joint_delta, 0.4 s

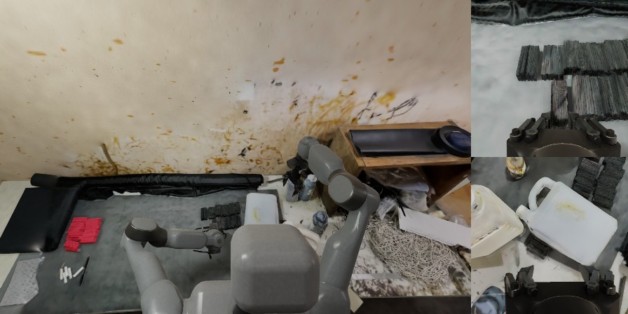R joints 65 67 -133 62 59 23 -70, 583 -265 312, -6 12 -99, 87 48 0, 75. L joints -13 -57 92 -96 -121 -13 -56, 515 129 22, 60 6 -80, 10 -100 -1, 26. Camera -113 36 1359, 67 -2 -75, -3 -100 1

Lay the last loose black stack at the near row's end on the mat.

R501502495500504502502501 L507494501511503498506474
